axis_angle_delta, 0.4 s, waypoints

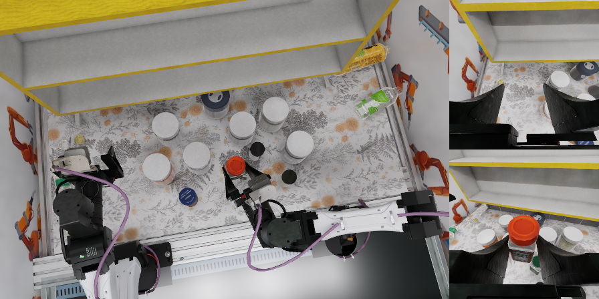R 177 -10 289, 96 27 4, 27 -96 -5, 45. L 274 315 287, 97 -2 -22, -2 -100 0, 77. Camera 36 42 1130, 22 -4 -98, -18 -98 0

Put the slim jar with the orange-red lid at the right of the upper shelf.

right position: 10.8 -9.7 10.3; rotation: -0.45 -0.11 -0.89 8.2; gripper: 0.0
left gripper: 7.6
